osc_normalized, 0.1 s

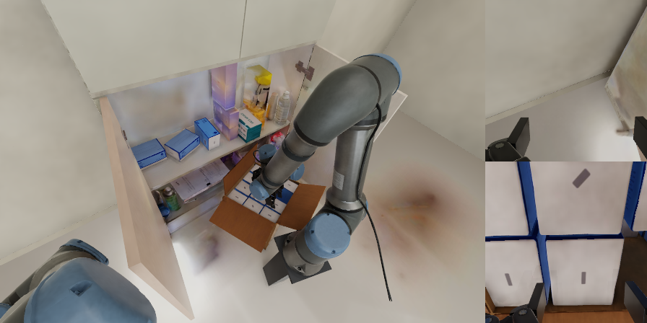R 265 -427 334, -35 -24 -91, 62 -79 -3, 68. L 374 441 869, 48 -1 -88, -2 -100 -1, 88. Camera -95 -18 1222, 56 -28 -78, -30 -95 13

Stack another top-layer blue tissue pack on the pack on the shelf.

[0.002, -0.006, -0.026, 0.002, 0.005, 0.000, -0.56, 0.000, 0.000, 0.000, 0.000, 0.000, 0.000, -1.00]
